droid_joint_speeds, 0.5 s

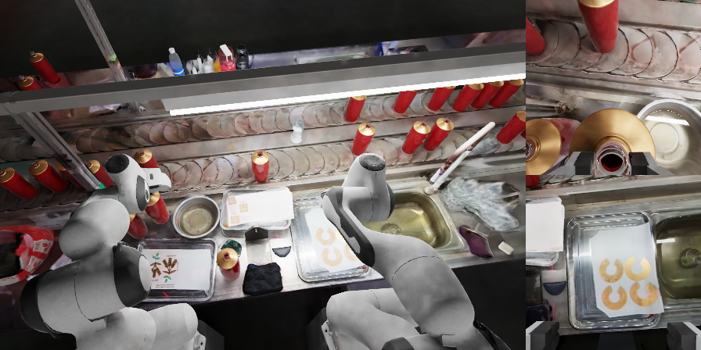R joints -1 -39 -1 -159 1 120 46, 329 -315 306, 1 2 -100, -5 -100 -2, 78. L joints 12 -6 -1 -143 1 149 45, 491 398 246, 20 4 -98, 17 -99 -1, 24. Camera -108 -3 1247, 54 -4 -84, -9 -100 -1

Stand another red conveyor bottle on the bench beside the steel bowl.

[0.00, 0.00, 0.00, 0.00, 0.00, 0.00, 0.00, 0.00, 0.02, 0.21, 0.03, -0.13, 0.00, 0.34, 0.05, 1.00]
